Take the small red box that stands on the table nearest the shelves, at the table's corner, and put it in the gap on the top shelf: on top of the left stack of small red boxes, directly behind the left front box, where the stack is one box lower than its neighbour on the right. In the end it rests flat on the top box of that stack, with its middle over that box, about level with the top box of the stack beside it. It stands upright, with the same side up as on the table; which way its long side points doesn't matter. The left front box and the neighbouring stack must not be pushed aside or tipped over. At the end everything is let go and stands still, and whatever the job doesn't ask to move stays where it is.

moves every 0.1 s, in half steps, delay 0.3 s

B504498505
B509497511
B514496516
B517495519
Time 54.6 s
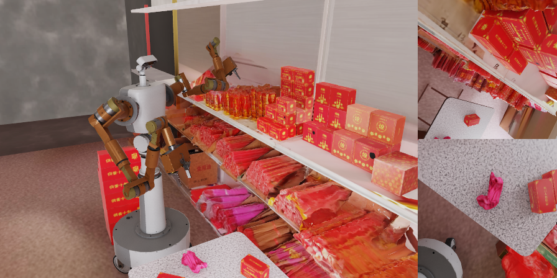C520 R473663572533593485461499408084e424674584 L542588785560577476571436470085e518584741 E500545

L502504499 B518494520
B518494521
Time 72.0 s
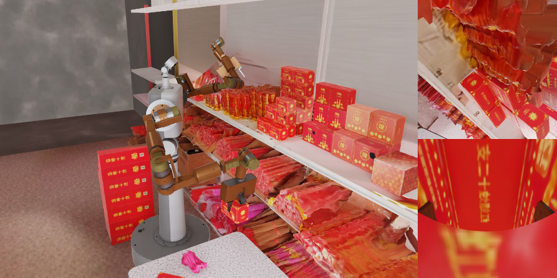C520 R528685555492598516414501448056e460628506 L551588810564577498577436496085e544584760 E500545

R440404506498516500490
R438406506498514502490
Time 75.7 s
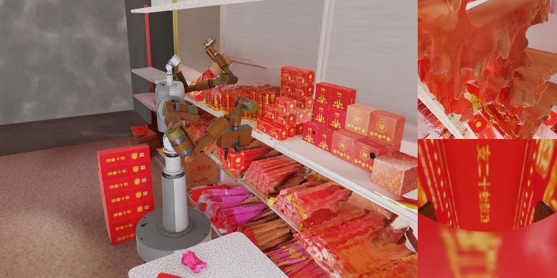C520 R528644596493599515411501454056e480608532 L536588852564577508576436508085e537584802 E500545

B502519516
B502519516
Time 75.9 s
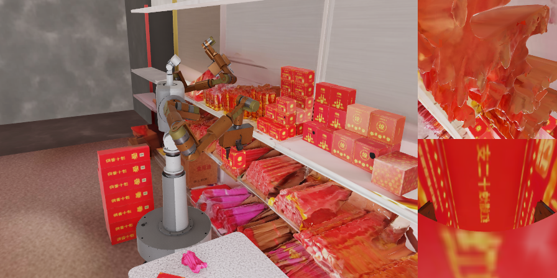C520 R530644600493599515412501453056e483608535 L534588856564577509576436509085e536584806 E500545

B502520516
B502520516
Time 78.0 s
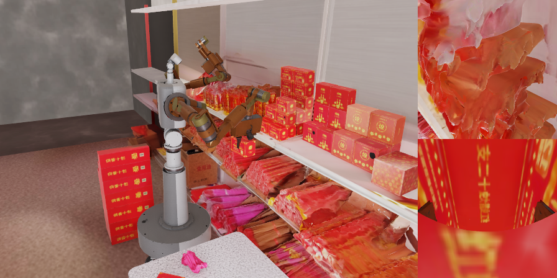C520 R544639626492599514415500448056e502599555 L521588880562577515575436516085e527584830 E500545

R568406567497510495490e550344557
R571408591497510495490e556340579
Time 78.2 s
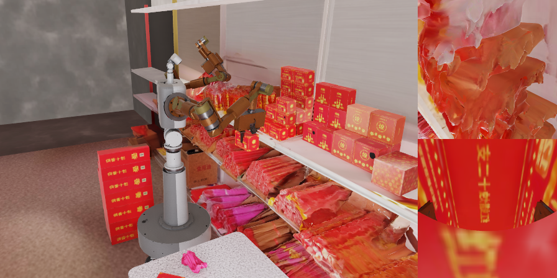C520 R549631628493599513413501451056e505587557 L521588880562577515575436516085e528584830 E500545

R574408616497508493490e560342602
R572420642499506494490e568352624
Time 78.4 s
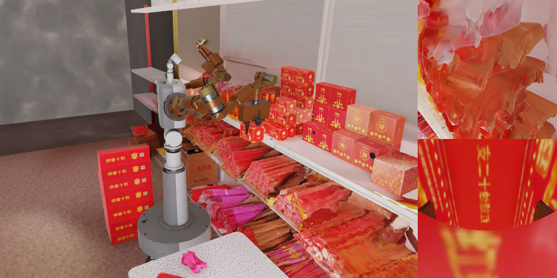C520 R556622633495599512411502454056e509571561 L522588879563577515575436516085e528584830 E500545

R565434663499504496490e568368643
R554450683501502496490e568386659
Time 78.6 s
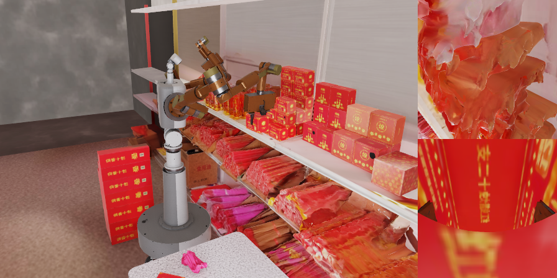C520 R564611644498599512409503458056e515555570 L522588879563577514575436516085e528584830 E500545

R542468699503500497490e564408669
R529484704504500499490e556430673
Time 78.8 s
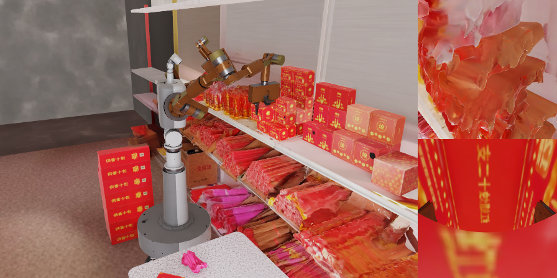C520 R571603659501599513408506460056e522540583 L522588879563577514575436516085e528584830 E500545

R515500703506498501490e549452671
R500514695506496501490e541470661
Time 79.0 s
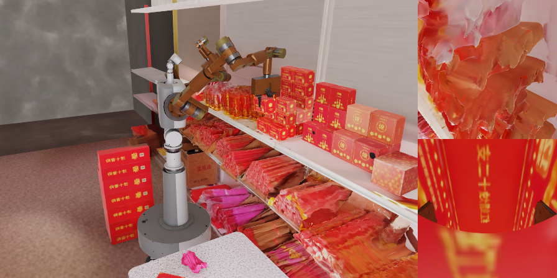C520 R577598679502599514408507461056e529529600 L522588879563577514575436516085e528584830 E500545

R490524678505496503490e534486647
R482530656505498503490e524496629
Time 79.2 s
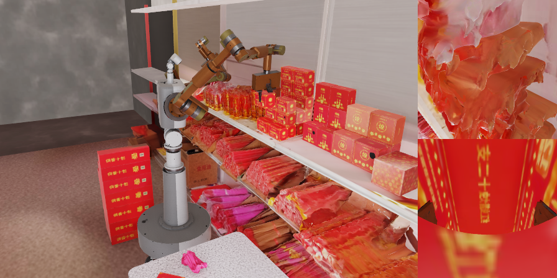C520 R579597701502599516408509461056e534522617 L522588879563577514575436516085e528584830 E500545

R479528626505498503490e515502602
R479524592e509504576
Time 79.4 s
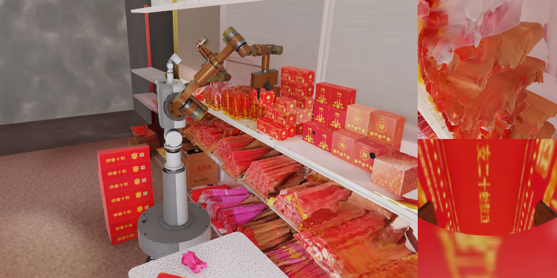C520 R579598721502598518409509460056e538519634 L522588879563577514575436516085e528584830 E500545

R488514553e506504543
R495506519e503502515
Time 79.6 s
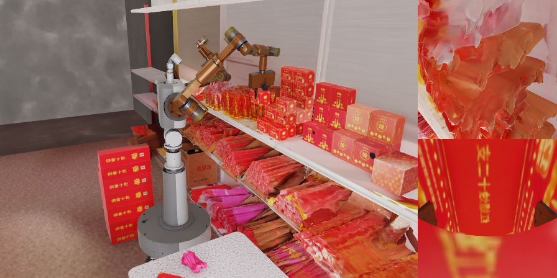C520 R577601737500598520409508460056e541519647 L521588880563577515575436516085e528584830 E500545

hold
hold
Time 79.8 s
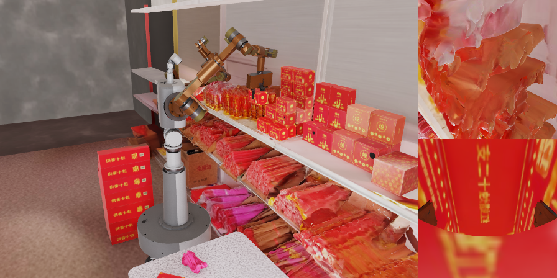C520 R575604745499598521409508459056e542519654 L521588880562577515575436516085e527584830 E500545

hold
hold
